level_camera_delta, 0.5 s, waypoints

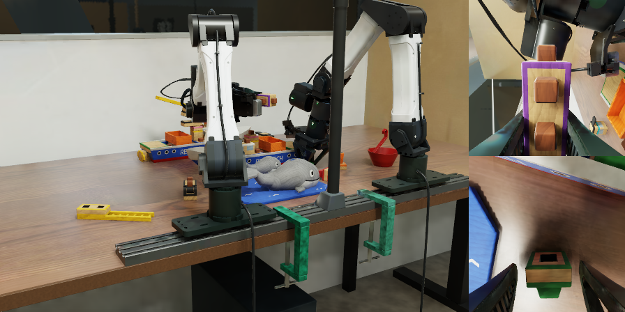R 207 358 1342, -18 97 17, 70 0 72, 55. L 61 172 1333, 85 -1 52, 2 100 0, 32. Camera 379, 0 24 97, 100 0 0

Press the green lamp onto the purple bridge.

R500500500500502500465 L499501500499499500488
